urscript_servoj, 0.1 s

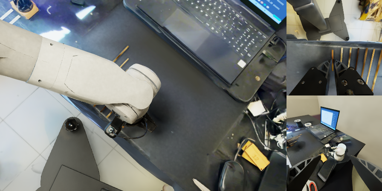R joints -132 -62 167 -130 18 50 76, 250 -417 250, 76 26 -60, 35 -94 3, 82. L joints -3 -56 31 -114 24 -24 -59, 306 68 24, 1 0 -100, 33 94 0, 3. Camera 138 50 862, 27 1 -96, 32 -94 8
servoj([-2.3112, -1.0859, 2.9175, -2.2686, 0.3212, 0.8693, 1.3230]) # right
rq_move(0) # right
servoj([-0.0596, -0.9749, 0.5394, -1.9818, 0.4269, -0.4238, -1.0341]) # left
rq_move(247) # left

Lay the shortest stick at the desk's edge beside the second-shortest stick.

servoj([-0.0440, -0.9657, 0.5577, -1.9848, 0.4782, -0.4455, -1.0072]) # left
rq_move(255) # left
